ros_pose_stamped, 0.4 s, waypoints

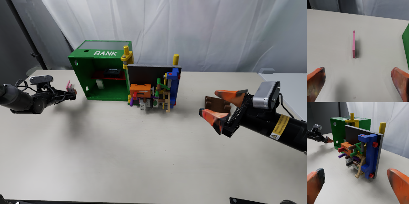R 259 -181 211, 69 70 -17, 71 -71 -2, 99. L 489 419 50, 85 13 -50, 16 -99 1, 99. Camera -14 -12 481, 72 0 -70, 0 -100 0
right_pose: {position: {x: 0.2591, y: -0.1807, z: 0.2113}, orientation: {x: -0.708, y: -0.287, z: -0.594, w: 0.255}}
right_gripper: {position: 0.0989}
left_pose: {position: {x: 0.4889, y: 0.4190, z: 0.0498}, orientation: {x: -0.864, y: -0.074, z: -0.496, w: 0.034}}
left_gripper: {position: 0.0993}

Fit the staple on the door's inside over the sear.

right_pose: {position: {x: 0.2574, y: -0.1769, z: 0.1932}, orientation: {x: -0.728, y: -0.299, z: -0.566, w: 0.247}}
right_gripper: {position: 0.0997}
left_pose: {position: {x: 0.5080, y: 0.4308, z: 0.0465}, orientation: {x: -0.863, y: -0.076, z: -0.498, w: 0.039}}
left_gripper: {position: 0.0998}
